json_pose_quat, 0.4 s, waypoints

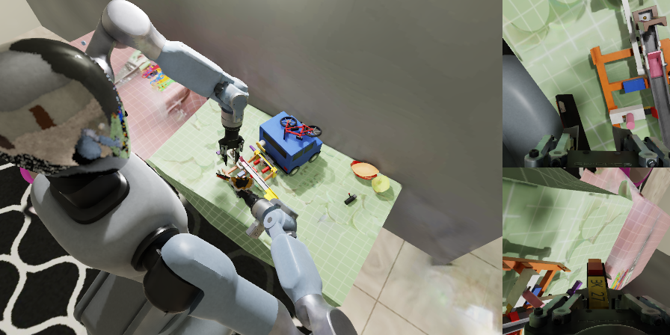R 357 27 155, 20 89 -42, -43 46 77, 20. L 409 89 175, -23 -12 -96, 88 -45 -16, 37. Camera -15 -393 1122, 41 36 -84, 67 -75 0
{"right": {"position": [0.357, 0.027, 0.155], "rotation": [0.204, -0.137, 0.830, 0.500], "gripper": 0.020}, "left": {"position": [0.409, 0.089, 0.175], "rotation": [0.011, -0.842, -0.523, 0.132], "gripper": 0.037}}

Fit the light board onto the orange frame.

{"right": {"position": [0.342, 0.020, 0.119], "rotation": [0.090, 0.045, 0.820, 0.564], "gripper": 0.000}, "left": {"position": [0.405, 0.064, 0.133], "rotation": [-0.147, -0.821, -0.477, 0.277]}}
